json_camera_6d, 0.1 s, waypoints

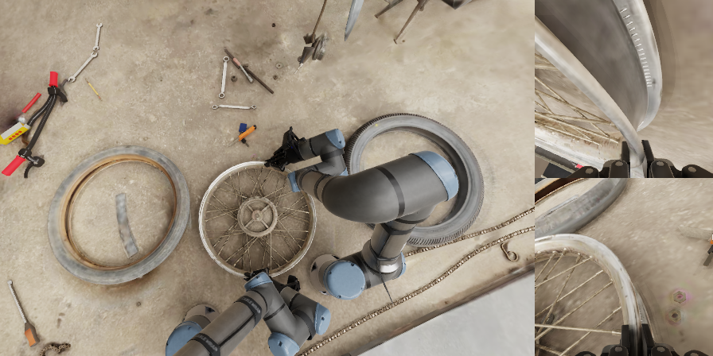R 2 -63 1053, -81 26 53, 15 -78 61, 14. L -72 369 924, -75 -15 65, -14 99 7, 14. Camera 1051, 0 -29 -96
{"right": {"position": [0.002, -0.063, 1.053], "rotation": [-0.568, -0.576, -0.588, 0.154, -0.776, 0.611], "gripper": 0.014}, "left": {"position": [-0.072, 0.369, 0.924], "rotation": [0.648, 0.039, 0.761, -0.141, 0.988, 0.069], "gripper": 0.014}}

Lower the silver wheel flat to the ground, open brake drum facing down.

{"right": {"position": [0.002, -0.063, 1.053], "rotation": [-0.567, -0.572, -0.592, 0.150, -0.779, 0.609], "gripper": 0.054}, "left": {"position": [-0.072, 0.369, 0.924], "rotation": [0.652, 0.038, 0.757, -0.144, 0.987, 0.075], "gripper": 0.054}}
